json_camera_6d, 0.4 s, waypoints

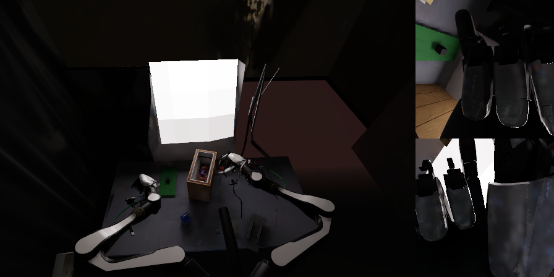R 76 170 1101, -86 31 39, -2 76 -65, 40, tips 16 103 75, 18 37 80, 19 75 9, 38 72 0, 53 70 -9. L -362 303 1023, -30 68 67, -20 -73 65, 55, tips 27 -115 71, 28 -34 75, 21 -77 4, 37 -74 -6, 52 -73 -17. Camera 1165, 1 -67 -74
{"right": {"position": [0.076, 0.170, 1.101], "rotation": [0.503, 0.573, 0.647, -0.022, 0.757, -0.653], "gripper": 0.040, "thumb": [0.016, 0.103, 0.075], "index": [0.018, 0.037, 0.080], "middle": [0.019, 0.075, 0.009], "ring": [0.038, 0.072, 0.000], "little": [0.053, 0.070, -0.009]}, "left": {"position": [-0.362, 0.303, 1.023], "rotation": [-0.931, -0.061, -0.359, -0.204, -0.728, 0.654], "gripper": 0.055, "thumb": [0.027, -0.115, 0.071], "index": [0.028, -0.034, 0.075], "middle": [0.021, -0.077, 0.004], "ring": [0.037, -0.074, -0.006], "little": [0.052, -0.073, -0.017]}}

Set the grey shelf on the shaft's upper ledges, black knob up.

{"right": {"position": [0.130, 0.230, 1.057], "rotation": [0.578, 0.387, 0.719, 0.277, 0.735, -0.619], "gripper": 0.072, "thumb": [0.015, 0.111, 0.075], "index": [0.017, 0.030, 0.082], "middle": [0.019, 0.075, 0.009], "ring": [0.038, 0.072, 0.000], "little": [0.053, 0.070, -0.009]}, "left": {"position": [-0.363, 0.303, 1.023], "rotation": [-0.932, -0.059, -0.359, -0.207, -0.726, 0.656], "gripper": 0.060, "thumb": [0.027, -0.114, 0.071], "index": [0.028, -0.034, 0.075], "middle": [0.021, -0.077, 0.004], "ring": [0.037, -0.074, -0.006], "little": [0.052, -0.073, -0.017]}}
